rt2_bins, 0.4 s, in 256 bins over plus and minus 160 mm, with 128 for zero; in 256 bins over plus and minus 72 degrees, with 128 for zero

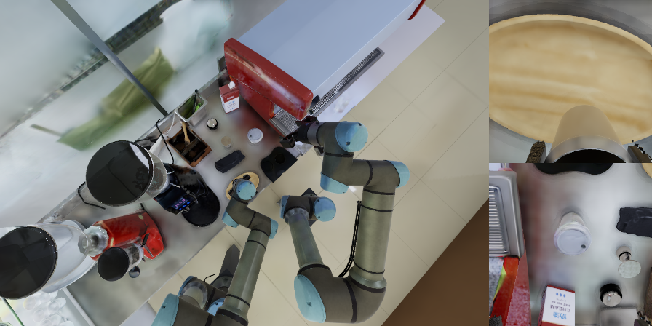R 373 -390 441, 48 -1 -87, -1 100 -1, 88. L 379 -105 109, 21 1 -98, -7 100 0, 58. Camera 297 -80 1177, 13 -12 -98, -67 -74 0

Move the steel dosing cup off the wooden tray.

0 128 128 128 128 128 128 0 180 158 126 128 127 163 203
